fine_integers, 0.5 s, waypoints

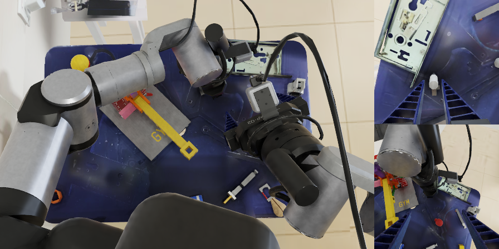R 366 -61 294, 54 46 -70, 67 -74 3, 92. L 464 25 50, 15 -21 -97, -79 -62 1, 32. Camera 138 -1 1166, 18 5 -98, 28 -96 0
36600,-6144,29391,-25037,-9725,-10611,9198,46437,2548,5040,26999,-13083,3507,3163

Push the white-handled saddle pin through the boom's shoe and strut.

36598,-6125,29391,-25026,-9731,-10610,9224,46461,2442,4671,27002,-13051,3467,2814
